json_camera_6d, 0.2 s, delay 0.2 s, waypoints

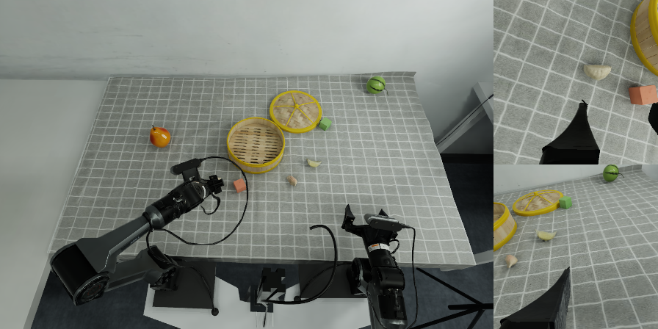R 363 145 855, 8 -62 78, 99 15 2, 100. L -134 71 883, 4 -2 100, 95 -31 -5, 63. Camera 942, -1 -47 -88
{"right": {"position": [0.363, 0.145, 0.855], "rotation": [0.130, -0.772, -0.622, 0.988, 0.152, 0.018], "gripper": 0.100}, "left": {"position": [-0.134, 0.071, 0.883], "rotation": [-0.315, -0.949, -0.007, 0.948, -0.314, -0.047], "gripper": 0.063}}

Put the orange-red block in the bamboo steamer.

{"right": {"position": [0.363, 0.146, 0.855], "rotation": [0.130, -0.772, -0.622, 0.988, 0.152, 0.018], "gripper": 0.100}, "left": {"position": [-0.073, 0.062, 0.909], "rotation": [-0.345, -0.939, -0.015, 0.935, -0.345, 0.088], "gripper": 0.062}}
